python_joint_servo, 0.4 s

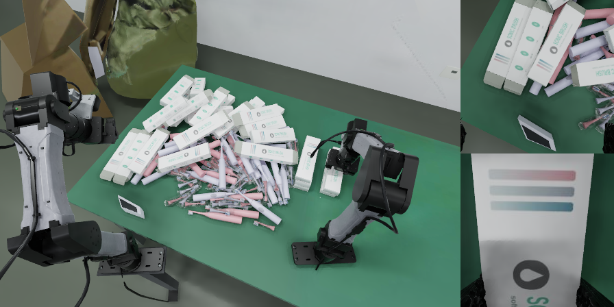R joints -20 95 57 -42 1 3, 295 -425 53, 16 -8 -98, -41 -91 1, 54. L joints 13 78 100 -85 7 11, 276 356 322, 47 -1 -88, 0 -100 2, 94. Camera -173 4 884, 56 -2 -83, -4 -100 0
right.servo_j([-0.351, 1.655, 0.997, -0.726, 0.021, 0.053])
right.gripper.move(0.054)
left.servo_j([0.226, 1.353, 1.741, -1.478, 0.120, 0.185])
left.gripper.move(0.094)

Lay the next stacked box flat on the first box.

right.servo_j([-0.350, 1.659, 1.003, -0.718, 0.008, 0.047])
right.gripper.move(0.013)
